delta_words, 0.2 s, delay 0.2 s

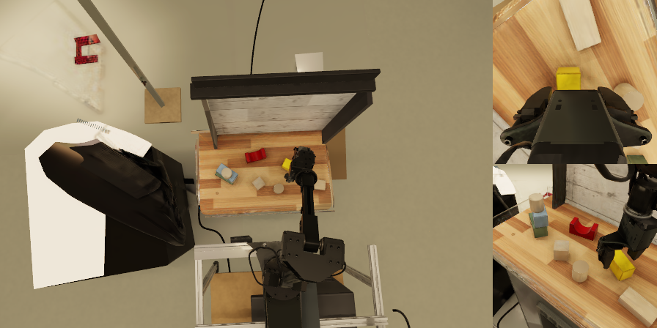R 139 867 126, -1 100 -2, -47 -2 -88, 51. Camera 910, 0 99 16, 100 0 0

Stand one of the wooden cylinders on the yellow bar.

R left 23 up 29 near 27 tipaway 2 ccw 1 open 1
